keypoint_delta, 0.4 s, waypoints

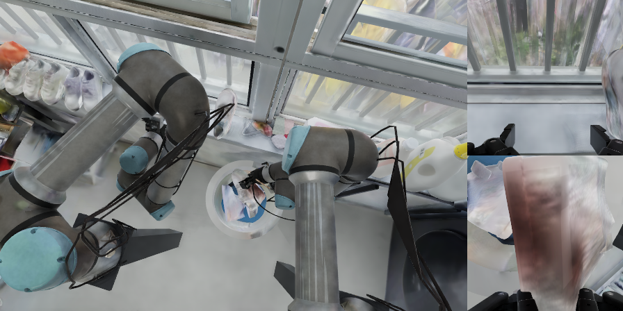R 40 1222 221, -62 79 -3, -57 -48 -67, 43. L -233 951 414, 23 66 71, 96 -2 -29, 88. Camera 1097, 0 96 27, 100 0 0

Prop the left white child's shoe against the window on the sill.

R561424480426423520473446599 L500500500
